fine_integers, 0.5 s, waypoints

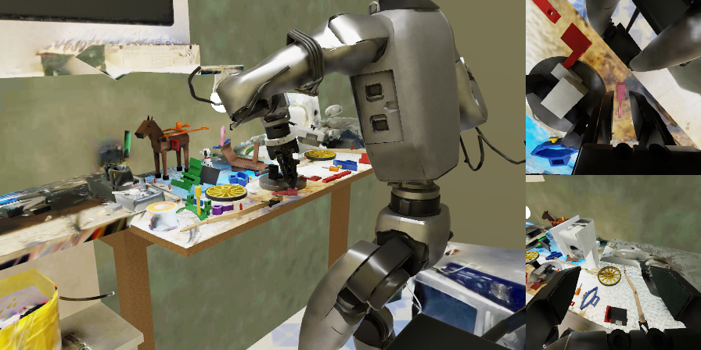R 165 -276 203, 90 36 -25, 37 -93 -3, 82. L 163 75 29, -18 -19 -96, -73 68 0, 18. Camera -363 749 302, 64 -71 -29, -74 -67 0
16450,-27623,20293,-22700,-4102,-17399,8180,16335,7482,2894,11553,-26515,1505,1848

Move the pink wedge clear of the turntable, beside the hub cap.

16451,-27616,20302,-22697,-4108,-17402,8180,16282,7409,2189,11376,-26641,1536,1835
